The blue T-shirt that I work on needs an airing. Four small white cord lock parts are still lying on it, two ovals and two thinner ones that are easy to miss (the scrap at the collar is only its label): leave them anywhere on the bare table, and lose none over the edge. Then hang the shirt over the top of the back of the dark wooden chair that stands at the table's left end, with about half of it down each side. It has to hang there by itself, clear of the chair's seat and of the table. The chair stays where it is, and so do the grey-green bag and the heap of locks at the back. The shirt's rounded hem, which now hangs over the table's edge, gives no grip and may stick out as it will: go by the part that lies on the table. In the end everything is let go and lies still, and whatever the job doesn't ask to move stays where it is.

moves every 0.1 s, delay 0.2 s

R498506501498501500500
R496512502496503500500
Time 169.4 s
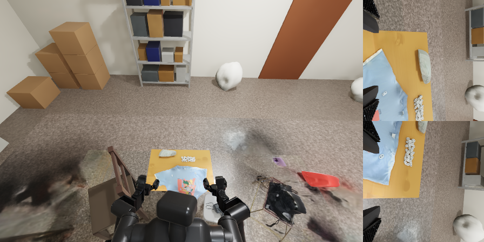C549 R558773356492555583599497511083e578766237 L445780357515559579599498483082e417766238

R490525505493505501488
R486535508490507502488e477512524
R481547510486509503477e467513530
R481553512484511502482
R476556511484511503476
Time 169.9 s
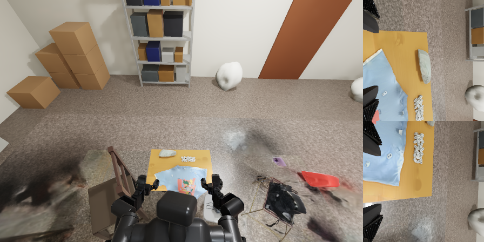C549 R555785358500565576600498501073e570770244 L445780357515559579599498483082e417766238

R476555511484511503483
R479550509485510502480
R485546508486509501487
R487532506491506501488
R491521504494504501493
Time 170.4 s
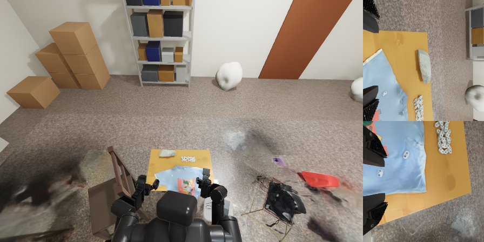C549 R546811363511583555598500481043e556773259 L445780357515559579599498483082e417766238

R496509502497501501500e506499506
R498502502e507500503
hold
hold
hold
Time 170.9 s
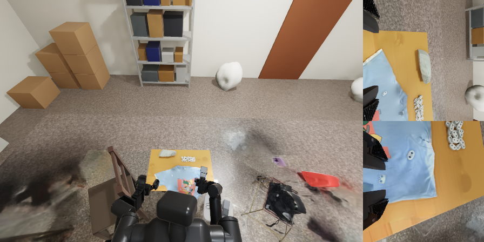C549 R544819365512587548597500477034e557773264 L445780357515559579599498483082e417766238

hold
R499506500
R499513500
R499519498
R499521498e525498497
R499517497e527497499
R501514497
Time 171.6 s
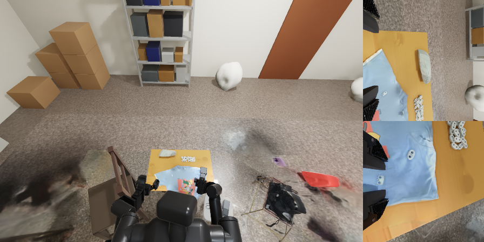C549 R543823366511587549597501476034e560773263 L445780357515559579599498483082e417766238

R498506499500500500467
R499503499500500500467e515497503
R499503498500500499475e519496504
R500504498499499499485
R500504497499499500485
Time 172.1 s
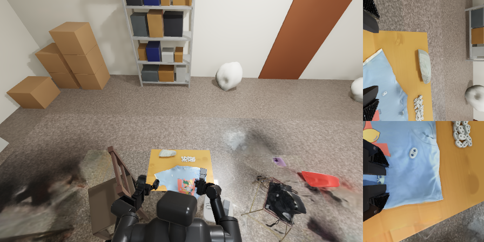C549 R543827366512586549597501476016e568772263 L445780357515559579599498483082e417766238

R500504497499500500485
R500497497e509497503
R500490497e511497505
R501485500
R499481503
